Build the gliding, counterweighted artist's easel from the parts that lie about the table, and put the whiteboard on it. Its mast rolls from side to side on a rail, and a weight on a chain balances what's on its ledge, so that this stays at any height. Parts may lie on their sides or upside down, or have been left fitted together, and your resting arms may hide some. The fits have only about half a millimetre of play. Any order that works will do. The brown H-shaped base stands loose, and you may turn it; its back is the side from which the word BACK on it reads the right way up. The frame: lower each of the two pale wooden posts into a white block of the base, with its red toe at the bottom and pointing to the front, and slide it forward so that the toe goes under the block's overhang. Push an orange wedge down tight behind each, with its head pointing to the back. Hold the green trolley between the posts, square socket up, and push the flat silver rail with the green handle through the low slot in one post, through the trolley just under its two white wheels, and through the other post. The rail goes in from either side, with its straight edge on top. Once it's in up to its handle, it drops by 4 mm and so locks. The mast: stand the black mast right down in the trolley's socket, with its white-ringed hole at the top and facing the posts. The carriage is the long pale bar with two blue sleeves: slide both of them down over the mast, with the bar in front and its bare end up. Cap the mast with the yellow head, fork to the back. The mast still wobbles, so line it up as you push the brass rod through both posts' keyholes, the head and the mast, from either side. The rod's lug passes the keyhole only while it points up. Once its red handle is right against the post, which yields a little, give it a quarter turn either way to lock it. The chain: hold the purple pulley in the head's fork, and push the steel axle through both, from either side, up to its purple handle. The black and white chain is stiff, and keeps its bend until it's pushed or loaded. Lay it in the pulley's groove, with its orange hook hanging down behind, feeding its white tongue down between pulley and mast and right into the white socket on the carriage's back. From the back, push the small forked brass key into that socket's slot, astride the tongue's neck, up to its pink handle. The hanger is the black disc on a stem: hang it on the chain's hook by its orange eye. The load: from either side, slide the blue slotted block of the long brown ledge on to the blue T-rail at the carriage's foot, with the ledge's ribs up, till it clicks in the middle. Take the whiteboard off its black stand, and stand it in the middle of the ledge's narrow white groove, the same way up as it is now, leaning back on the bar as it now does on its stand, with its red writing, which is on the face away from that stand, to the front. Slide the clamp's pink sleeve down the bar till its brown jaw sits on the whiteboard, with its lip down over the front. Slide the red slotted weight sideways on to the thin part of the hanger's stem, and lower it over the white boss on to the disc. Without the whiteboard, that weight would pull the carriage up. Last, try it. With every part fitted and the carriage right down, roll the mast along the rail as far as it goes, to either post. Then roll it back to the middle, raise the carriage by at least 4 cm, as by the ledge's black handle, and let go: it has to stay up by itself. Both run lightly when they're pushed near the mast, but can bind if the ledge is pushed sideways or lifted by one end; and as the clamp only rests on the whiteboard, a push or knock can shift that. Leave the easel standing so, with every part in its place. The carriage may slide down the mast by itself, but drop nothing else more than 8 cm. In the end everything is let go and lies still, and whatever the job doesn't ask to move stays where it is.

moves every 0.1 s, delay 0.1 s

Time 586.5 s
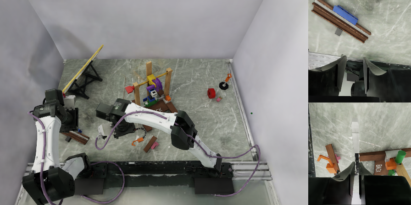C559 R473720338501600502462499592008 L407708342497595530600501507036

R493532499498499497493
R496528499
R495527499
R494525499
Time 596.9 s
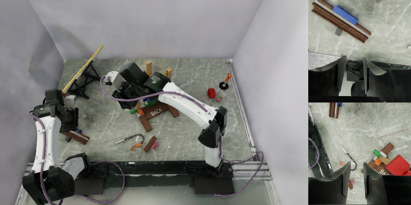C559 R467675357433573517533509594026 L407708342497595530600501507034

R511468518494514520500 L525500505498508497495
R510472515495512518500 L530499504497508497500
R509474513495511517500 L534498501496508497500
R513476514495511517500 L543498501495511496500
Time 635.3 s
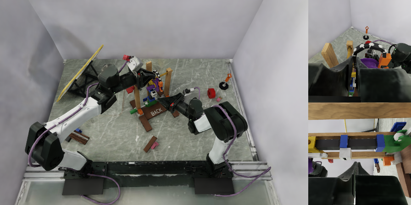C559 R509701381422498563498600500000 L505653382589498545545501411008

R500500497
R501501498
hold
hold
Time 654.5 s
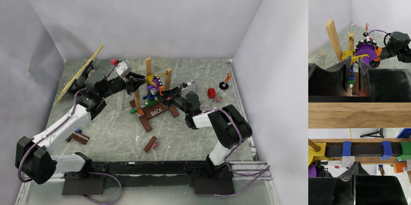C559 R504694385423499564499600500000 L495653376589498545545501411015

R499506499
R499506499
R500506500
R500506500
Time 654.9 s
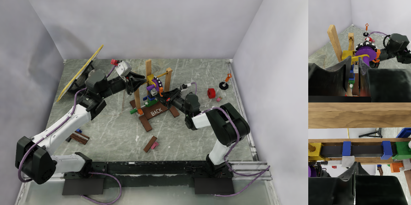C559 R504696385423499564499600500000 L495653376589498545545501411015

R500506500
R499506499
R499506499
R499506499
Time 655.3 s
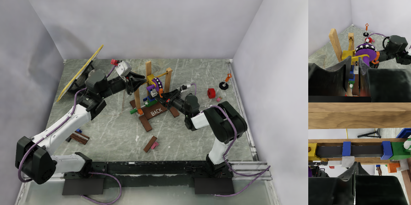C559 R504698385423499564499600500000 L495653376589498545545501411015

R499506499502498501500
R500505499
R499505498
R500503498
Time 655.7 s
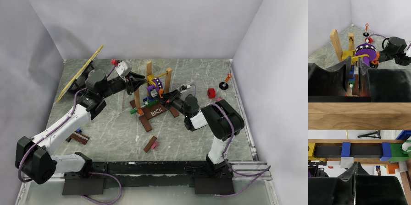C559 R504699386423497564498600502000 L495653376589498545545501411015

R500504498
R500505498
R500506498
R500505498
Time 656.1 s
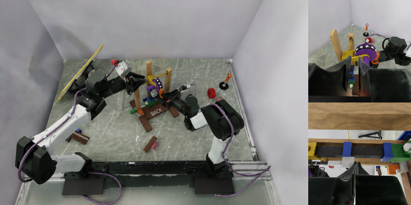C559 R504698385423496563498600503000 L495653376589498545545501411015

R500506498
R500506498
R500506498
R500506498
R500506498
R500505498
R500504499
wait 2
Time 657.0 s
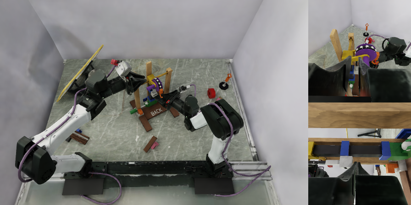C559 R504699385422497562498600503000 L495653376589498545545501411015

hold
R510502491 L489501492
R520502482 L477502485501499500500
R533506483497504497500 L480508475506497505500
R539501489498506495500 L492511470511497510500
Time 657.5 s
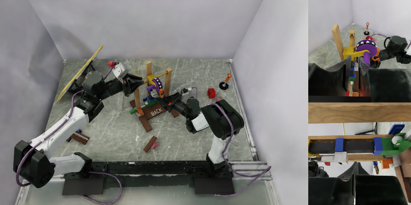C559 R509705381423502564501600497000 L489654373588498548548502412015

R529493497501505496500 L503513477510497511500
R524504509498506492500 L508521483510496514500
R521517518493507488500 L507525491510492516500
R520521521491508487500 L506524492510492516500
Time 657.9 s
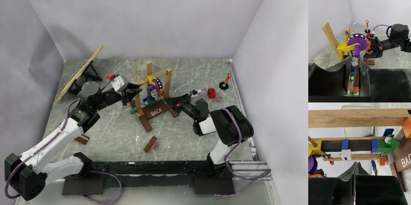C559 R520705384429508570506600494000 L493657362588503547546519413015

R524518527491510486527 L506521490512492517512
R526515530492511485527 L503519491514492518512
R524513527493510486523 L501517493513492516509
R529515526491511485500 L502518493514493517500
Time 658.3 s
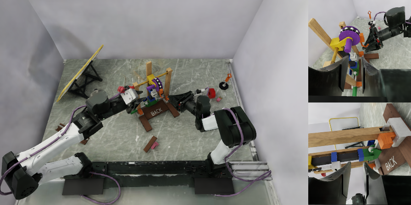C559 R526710390436520574514598486027 L496662357586509550544533417027

R532517524489511483500 L501518494515492519500
R527512520490509485500 L501515495513493516500
R532511519489509484500 L502515495514494517500
R535513516487509483500 L502516496515493518500
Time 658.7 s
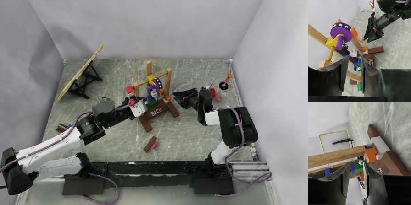C559 R534715397446535577524594474027 L498667353583515554541550423027

R530510513489508485500 L502513497513494515500
R534508512488508484500 L505515495514495517500
R537509510486508482500 L506518497515494519500
R531505508489506485500 L506517498512495516500
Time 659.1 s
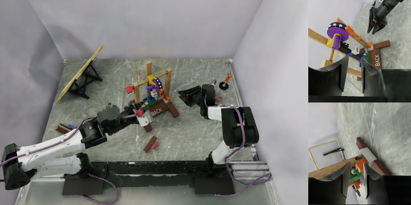C559 R543719402458550576533586461027 L500670350579519558534565432027

R537503508487506484500 L508517496514496517500
R540507504484506483500 L508515496516495518500
R533506502486505485500 L508511496513496514500
R538506501484505484500 L511511494515497515500
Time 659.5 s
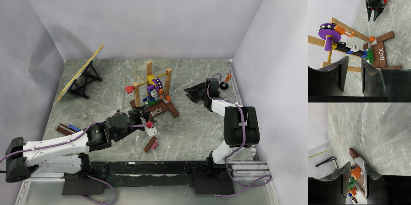C559 R554718407470561574540578452027 L504677346575527560520577440027

R540512496480504483500 L511509495517496514500
R534511495482503485500 L510506496515496511500
R540506495481503484500 L514509491515497512500
R541505491479503484500 L513508492516496513500
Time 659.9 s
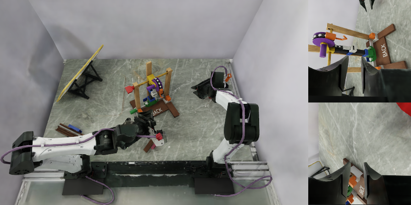C559 R563720409481572567546566441027 L507682344571530564508586450027

R535504492481502486500 L512505493514497510500
R540502490480502485500 L514507490515498512500
R541502485477501485500 L513506490517497512500
R536501486479500486500 L513505490515497510500
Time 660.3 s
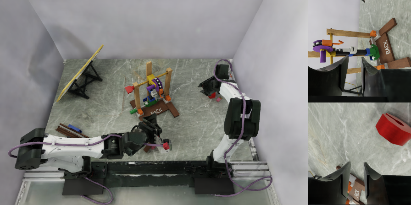C559 R574720411492582556551552431027 L511686340567531567495592462027

R541498484478500486500 L514508486516497511500
R542498478476500486500 L512507486517497512500
R536498478478499488500 L510505488515497509500
R539498474477499487500 L511507485516497511500
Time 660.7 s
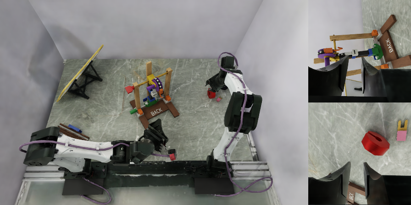C559 R586718413503590544555536424027 L516692335564531570481595475027

R539498468475498488500 L510507485516497511500
R534497471476497489500 L509506485515497509500
R532504473479497491500 L510506487514497509500
R525510473480497492500 L509503491512497506500
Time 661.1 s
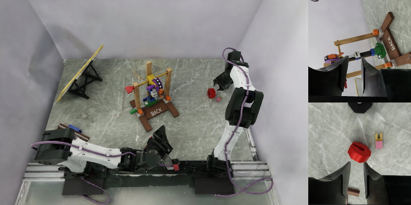C559 R597718410511594531557520420027 L518697330560530574468594488027

R521513475482497494500 L509503493511497506500
R518511480485498494500 L509501493510498505500
R513504483489498495500 L507497494507498502500
R510501486492498496500 L509495498505498499500
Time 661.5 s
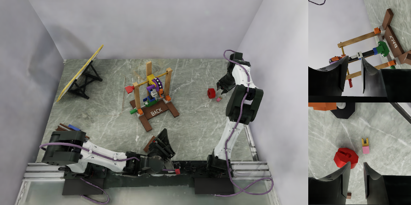C559 R602724407513597520559509419027 L520700329558529577460591496027

R507501489494498497500 L510494502504498498500
R507503491494499497500 L511496504503498498500
R507505492495499497500 L512496505502498498500
R506507493495499497500 L513494506502498497500
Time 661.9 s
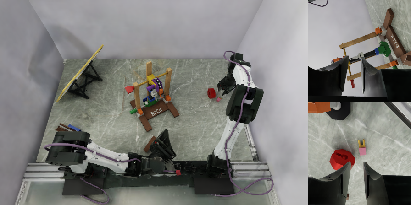C559 R602726406513597519559507420027 L521701329557528577458591499027

R507507493496499497500 L514494507502498497500
R506506492495499497500 L513495505501499497500
R505506491495500497500 L511495502501499497500
R504505489494500497500 L509495500500500496500
